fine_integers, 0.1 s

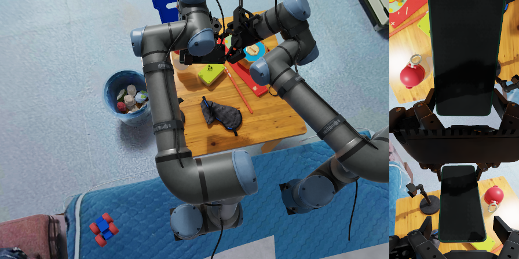R 543 11 430, 16 68 -72, 97 -24 -1, 88. L 568 121 396, 1 6 -100, -97 23 1, 79. Camera -18 221 1357, 30 -6 -95, -21 -98 0
54254,1145,43002,-20061,-15674,-8055,8759,56838,12093,39554,-19261,24226,690,7935

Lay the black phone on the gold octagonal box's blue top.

54343,1454,43025,-19901,-15871,-8057,8760,56845,12090,39556,-19259,24222,687,6521
